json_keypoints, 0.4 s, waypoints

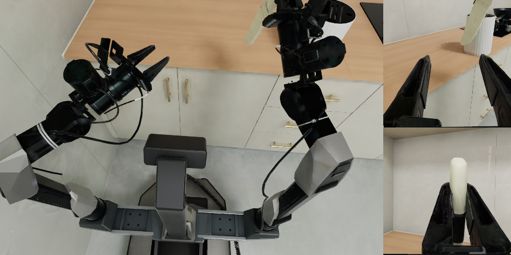R 350 -220 563, 75 23 62, 28 -96 1, 15. L 264 58 429, 69 -70 17, -71 -70 1, 52. Camera -172 -39 797, 53 1 -85, 5 -100 2
{"right": {"points": [259.4, -246.7, 489.4, 345.0, -202.5, 563.2, 354.7, -236.6, 563.8]}, "left": {"points": [180.4, 141.7, 407.7, 238.1, 32.5, 428.9, 289.4, 83.3, 428.2]}}

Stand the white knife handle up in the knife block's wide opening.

{"right": {"points": [273.3, -286.7, 509.4, 356.2, -265.6, 594.2, 358.4, -285.4, 594.6]}, "left": {"points": [180.2, 141.9, 407.9, 237.7, 32.6, 429.1, 289.3, 83.7, 428.4]}}
